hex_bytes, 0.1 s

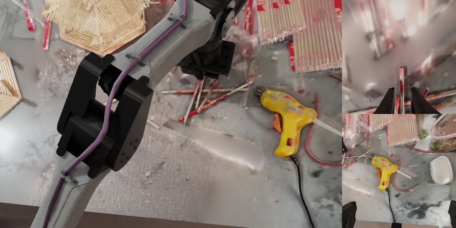R 275 560 258, -1 89 45, 100 3 -4, 90. L 42 841 402, 2 100 3, 97 -2 -24, 16. Camera 867, -3 94 35, 100 3 0

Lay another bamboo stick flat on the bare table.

8008008008008008000007FD7FE813800800800D13
